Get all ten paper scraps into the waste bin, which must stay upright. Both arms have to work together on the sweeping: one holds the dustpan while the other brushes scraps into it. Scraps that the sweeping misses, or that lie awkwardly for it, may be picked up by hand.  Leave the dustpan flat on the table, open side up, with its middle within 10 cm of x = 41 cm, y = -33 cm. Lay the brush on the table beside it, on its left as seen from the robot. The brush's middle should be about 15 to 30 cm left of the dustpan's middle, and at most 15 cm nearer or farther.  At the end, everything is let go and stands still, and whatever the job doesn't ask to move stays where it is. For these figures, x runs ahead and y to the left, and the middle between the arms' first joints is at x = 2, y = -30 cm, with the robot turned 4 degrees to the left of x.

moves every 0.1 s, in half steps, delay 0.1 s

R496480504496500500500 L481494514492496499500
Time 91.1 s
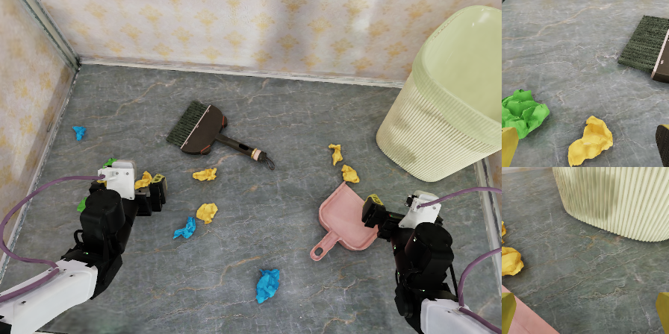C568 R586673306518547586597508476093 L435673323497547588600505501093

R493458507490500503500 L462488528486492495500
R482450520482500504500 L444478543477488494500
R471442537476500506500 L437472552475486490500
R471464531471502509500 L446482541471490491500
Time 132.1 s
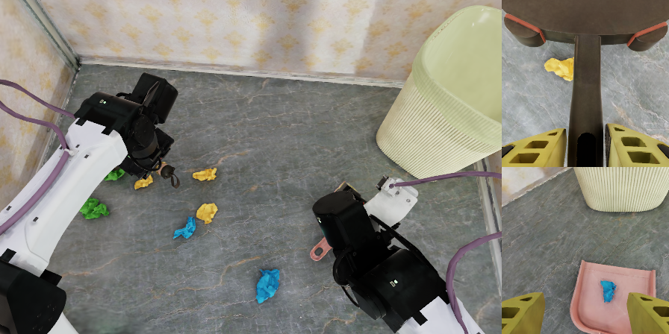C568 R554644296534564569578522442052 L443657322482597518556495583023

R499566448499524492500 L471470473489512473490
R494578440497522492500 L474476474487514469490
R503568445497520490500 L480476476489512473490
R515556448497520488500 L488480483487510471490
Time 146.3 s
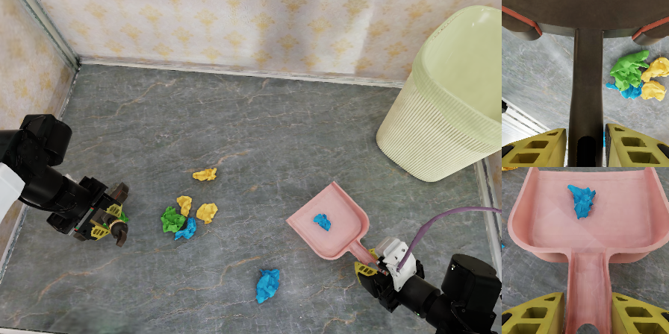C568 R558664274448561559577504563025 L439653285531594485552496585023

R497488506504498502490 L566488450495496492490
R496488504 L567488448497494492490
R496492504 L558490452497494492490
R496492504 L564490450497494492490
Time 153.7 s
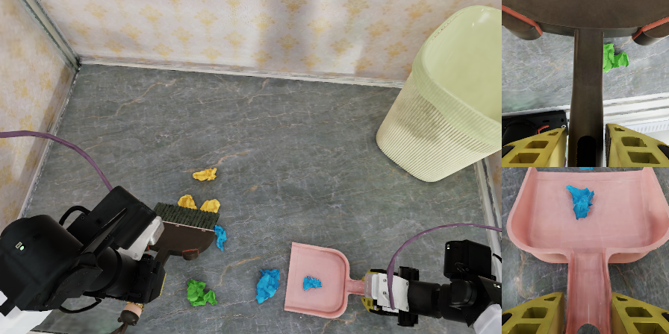C568 R560673261436575517517492598025 L457645260514599494596485478023

R491526447470502503490 L445516517514570497490
R491526447470502503490 L445514517514570495490
R491526447470502503490 L447514517512572495490
R489526447470502503490 L449514517510572495490
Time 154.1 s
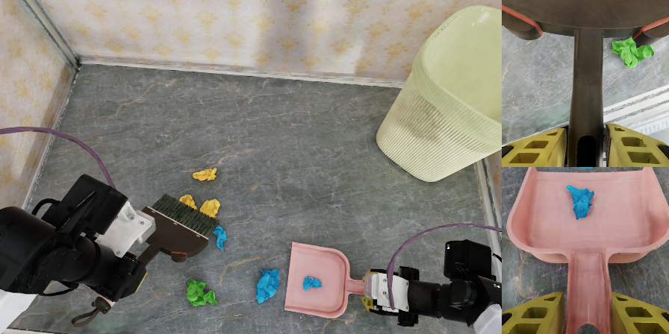C568 R560673261437575517517492598025 L448647264513599495586486452023

R489526447470502503490 L449514515510574495490
R491526447470502503490 L449516515508574495490
R491526447470502503490 L449520513506572495490
R491526447470502503490 L451520515504572496490
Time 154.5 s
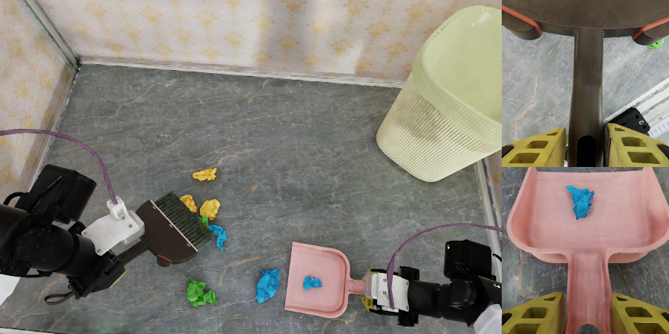C568 R560673261437576517517492598025 L439648267512599496569489428023

R489526447470502503490 L453522514504572496490
R489526447470502505490 L453522516504572496490
R491526447470502505490 L453522516504572496490
R491526447472502505490 L453522518506572495490
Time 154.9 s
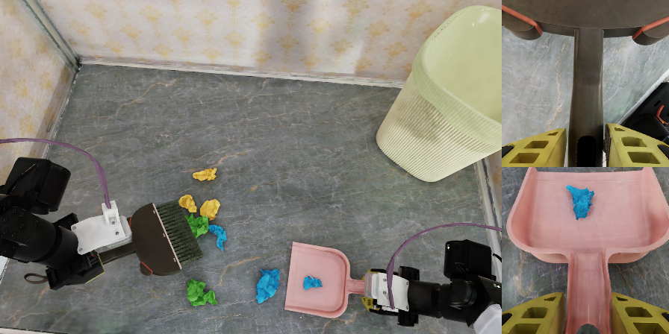C568 R560673261437576517517492598025 L430650269511599493545489411023

R489524447472500505490 L454522522506572495490
R489524447472500505490 L452522527507570493490
R489524447472500505490 L453522530507570493490
R489524447472500505490 L453522532510568497490
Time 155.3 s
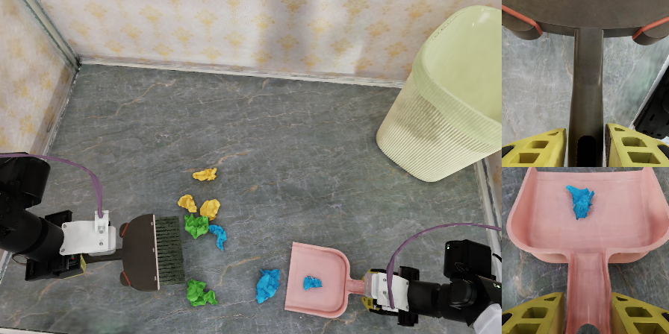C568 R560673261437576517517492598025 L422653271509599489517488402023

R489524447472500505490 L459520532512566499490
R489524447472500505490 L472514527512552499490
R489520451474500502490 L490520519509536507490
R492514461478500502490 L503524512507522515490
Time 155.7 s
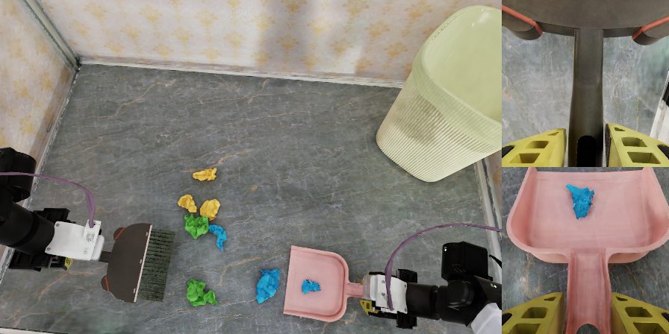C568 R559675258436575513517498598025 L416655274505599491493491401023

R495508472484500499490 L509528507506514520490
R498506478488500499490 L513526505506508520490
R498506478490500499490 L505516506509500515490
R498506478490500499490 L505514506509496515490
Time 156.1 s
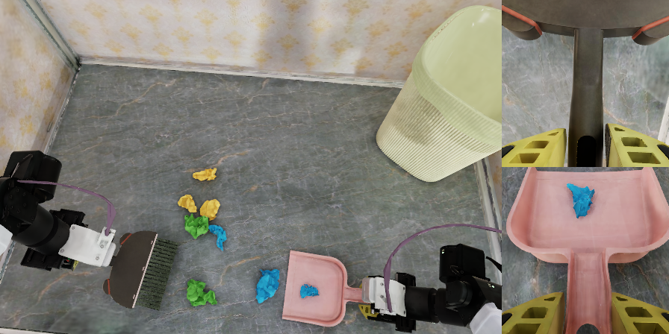C568 R559676257435575512517500598025 L419659274495599490485490402023

R498506478490500499490 L504514504509496515490
R498506480490500499490 L508516503509498515490
R498506480490500499490 L504512504509496511490
R498506480490500499490 L500508504509496505490
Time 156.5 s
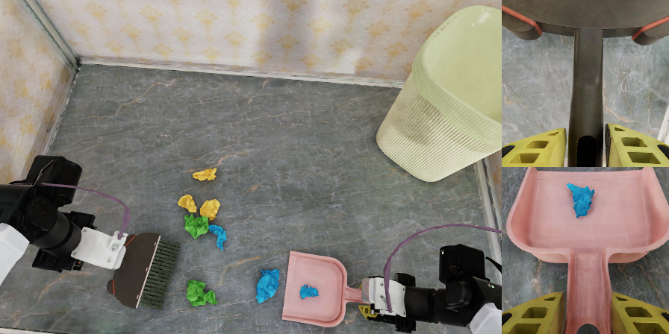C568 R559676256435575511518500598025 L420661274487599492485490402023

R498504482490500499490 L499504506508496501490
R498504482490500499490 L500504504506496499490
R499504484492500499490 L500504502
R499504484492500499490 L502504502
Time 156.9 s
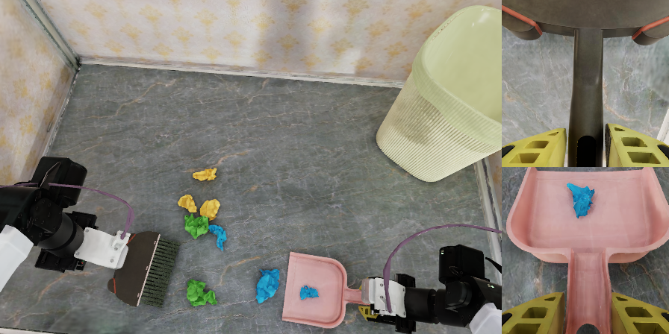C568 R559676256435576511518501598025 L419661275485599493487491401023

R499504486492500499490 L502504502
R499504486492500499490 L502504502
R499504486494500499490 L502504502
R499504486494500499490 L502504502
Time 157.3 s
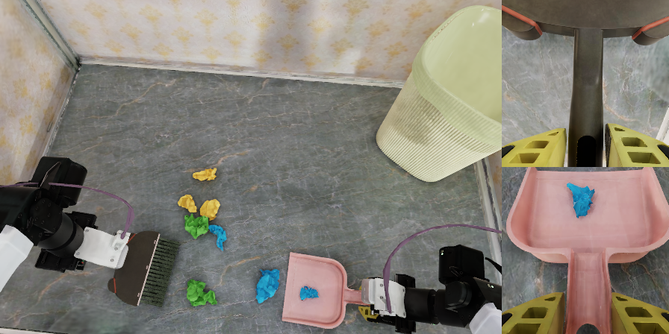C568 R559676256435576510518502598024 L419661275485599493488491401023

R499504486494500499490
R499502488494498499490
R499502488
R501502490
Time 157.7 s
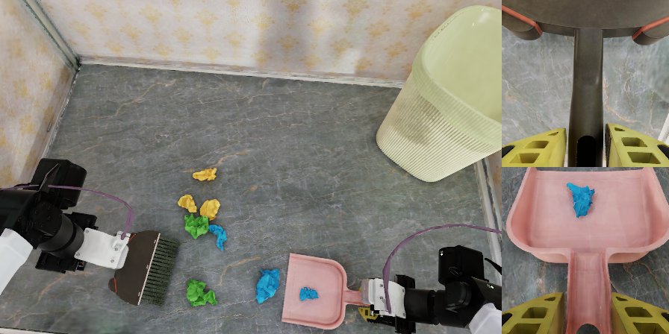C568 R559676255435576510518503598024 L419661275485599495488493401023

R501502492
R501502492
R499502492
R499502492
R499502492
R499502494
R501502494
R501502494
R501502494
R499502494
R499502494
R499502494
R500506498 L506504483
R498510500498500496490 L513508467500500496490
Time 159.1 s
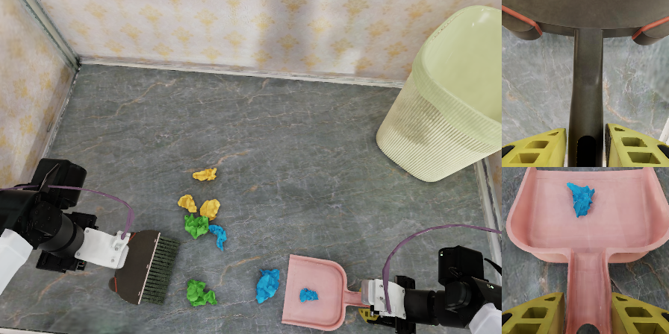C568 R559676255435576509518504598024 L419661275486599495488493401023

R500510502 L533508461
R500510502 L549508463
R502508502 L572506475
R502508502 L583506480496496496490
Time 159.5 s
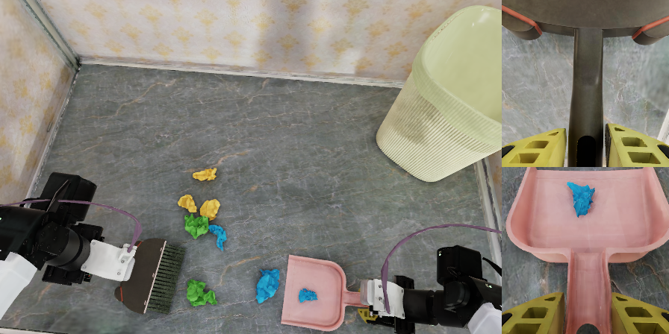C568 R558676255435576508517504598024 L426662270486599498484496401023

R502508502 L563504484494492497490
R502508502 L565504486492490497490
R502508502 L573502489492490499490
R504508502 L564498494494492499490
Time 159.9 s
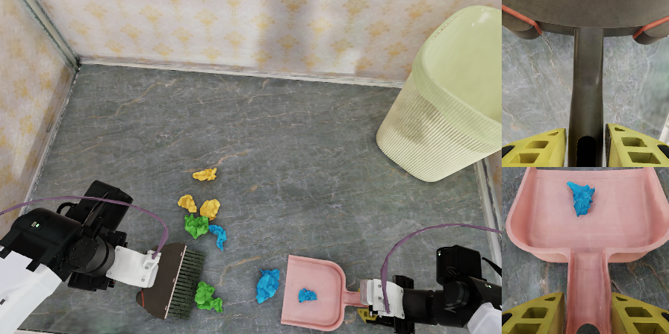C568 R558676255435576508517504598024 L436663269487599498484496401023

R504508502 L570496496496490498490
R504506502 L574494497496490498490
R504506502 L564494498496492498490
R504504502 L572496495496492498490
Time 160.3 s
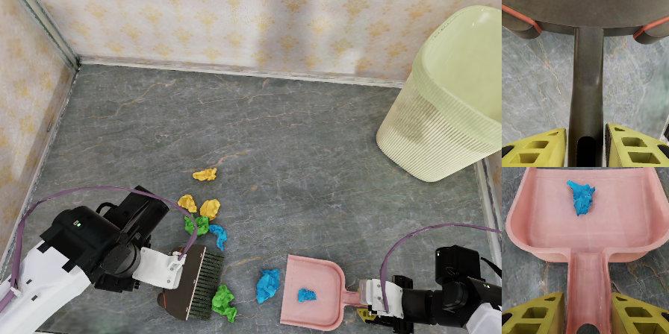C568 R558677255435576508518504598024 L448663268487599498483496402023

R504504502 L576496495496492498490
R504504502 L566496498496494498490
R504504502 L572496495494494499490
R504504502 L578496495494492499490
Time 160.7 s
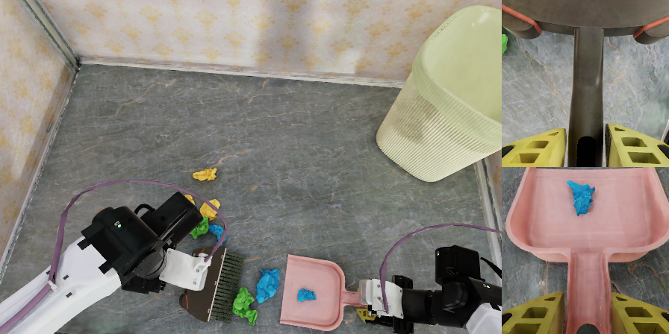C568 R558677255435576508518504598024 L457663268487599498485496401023

R504504502 L568496496496494498490
R504504502 L574498491494496499490
R504504502 L574498491494494501490
R504502502 L566498494494496501490
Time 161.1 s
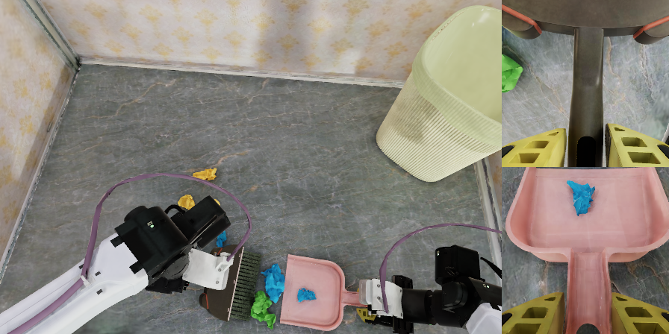C568 R558677255435576508518504598024 L468663268488599499485497401023

R504502502 L563500490494496501490
L563500488492494499490
L583502490494496497490
L599506489493498493490
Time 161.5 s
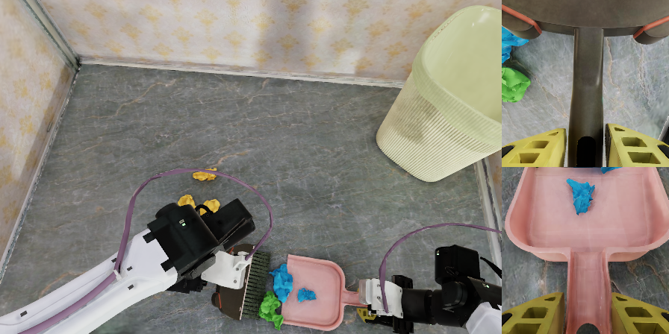C568 R558677255436577508517504598024 L472661268481598498486495401023

L589512488493498487490
L579520489492496483490
R494494503 L559502490491494469490
R494494503501502506490 L545478492488496459490
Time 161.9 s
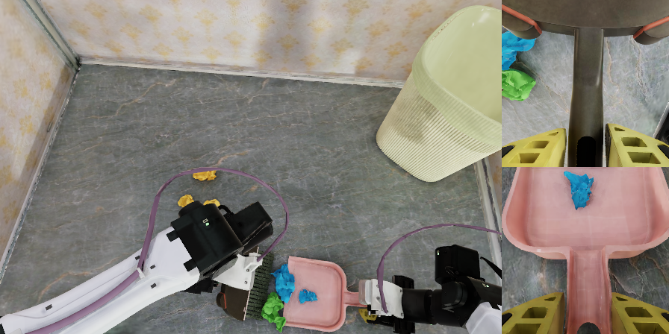C568 R559678255438578508517504598024 L475660268477597499486496401023

R493488507501502512490 L520466494487496451490
R489484511501502516490 L495454494487498445490
R489478515504502520490 L466454497492502457490
R486468523506500526490 L462464498493506467490
